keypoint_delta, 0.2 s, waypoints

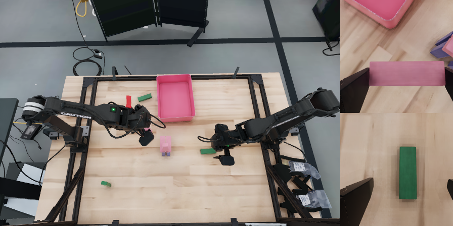R 195 984 274, -47 88 -3, -6 0 100, 79. L -122 898 349, 35 90 27, 61 0 -79, 73. Camera 1036, -1 91 42, 100 1 0

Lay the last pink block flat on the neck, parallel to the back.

R500500500500500496500500504 L526450481489500482532500483
